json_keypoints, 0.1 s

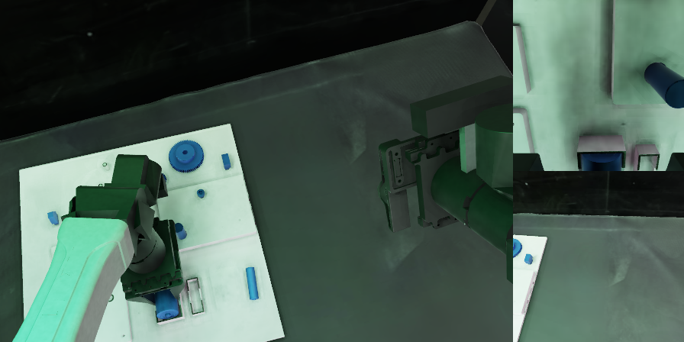R 340 -244 236, 76 1 -65, 2 -100 0, 73. L 352 99 38, -2 -2 -100, -8 -100 2, 29. Camera 182 -7 757, 41 -11 -91, -31 -95 -2
{"right": {"points": [249.4, -245.3, 314.6, 339.4, -197.0, 236.2, 340.9, -290.5, 236.1]}, "left": {"points": [354.7, 100.7, 157.8, 350.4, 74.2, 38.3, 354.4, 122.9, 37.4]}}

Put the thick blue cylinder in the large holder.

{"right": {"points": [249.3, -245.3, 314.4, 339.3, -197.0, 235.9, 340.7, -290.5, 235.8]}, "left": {"points": [346.0, 99.4, 157.9, 353.0, 88.5, 38.2, 354.5, 108.5, 38.2]}}
